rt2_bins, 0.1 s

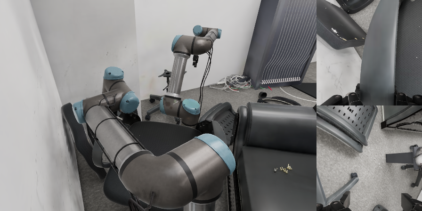R 25 -1040 551, 5 53 -85, 11 84 53, 88. L 370 -9 657, 25 0 -97, -97 -4 -25, 51. Camera -29 683 1322, 17 -80 -57, -98 -21 0

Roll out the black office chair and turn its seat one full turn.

0 128 128 128 128 128 128 0 127 133 128 128 128 133 224
